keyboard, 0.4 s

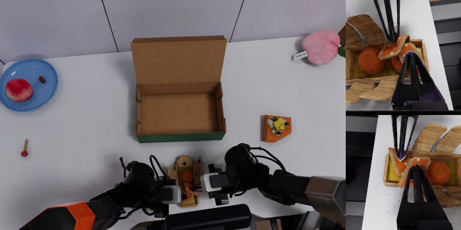R 60 809 75, -81 57 -13, -16 0 99, 0. L 32 819 54, 83 56 1, 0 2 -100, 0. Camera 870, 0 94 34, 100 0 0

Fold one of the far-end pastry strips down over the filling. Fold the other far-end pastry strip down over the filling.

R> a3 f8
